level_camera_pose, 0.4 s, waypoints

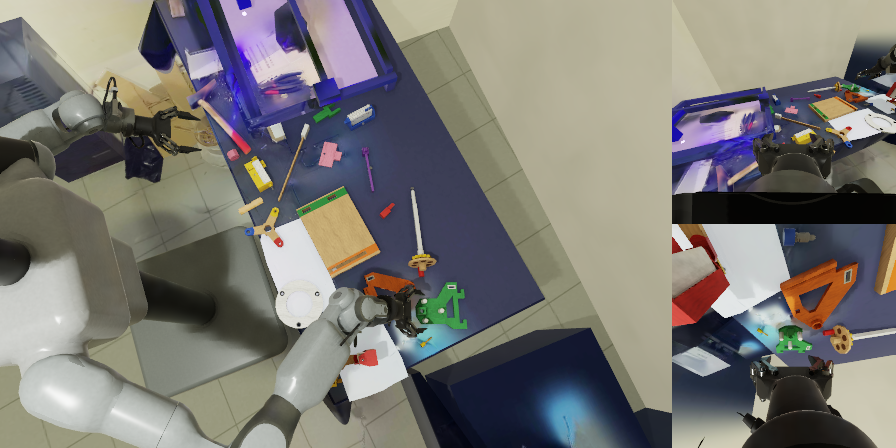R 245 1241 72, 70 71 1, -1 0 100, 89. L -377 1135 548, 82 56 10, 10 4 -99, 89. Camera 1344, 0 97 25, 100 0 0
R561810268570571501499500600089 L406784387582556510510504401089

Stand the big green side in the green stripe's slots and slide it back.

R567828270570571501499500600089
